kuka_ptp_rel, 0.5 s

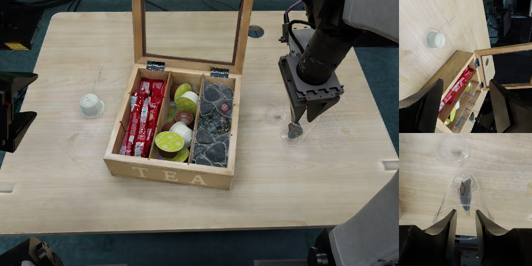R joints -1 96 68 -55 -1 -9, 285 -215 77, 12 2 -99, 14 -99 0, 26. L joints 34 42 30 -21 30 -55, 259 250 178, 88 -2 -47, 45 -30 84, 64. Camera -44 -5 557, 52 -3 -85, -3 -100 1

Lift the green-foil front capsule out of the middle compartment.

R: PTP_REL {A1 1.04, A2 -15.87, A3 -2.45, A4 0.51, A5 -0.13, A6 -1.84}
R: GRIP(26.0)
L: GRIP(64.1)
